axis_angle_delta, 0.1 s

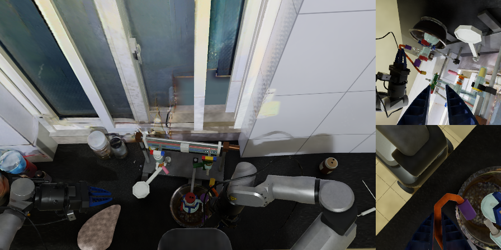R 224 -112 153, -28 25 -93, 72 70 -3, 10. L 317 277 230, 12 -86 -50, 85 35 -39, 21. Camera 45 -24 1316, 45 1 -89, -1 -100 -2

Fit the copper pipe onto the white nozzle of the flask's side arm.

right position: 0.4 1.0 0.8; rotation: -0.16 -0.79 0.60 8.2; gripper: 0.0
left position: 0.0 0.0 0.0; gripper: 2.1
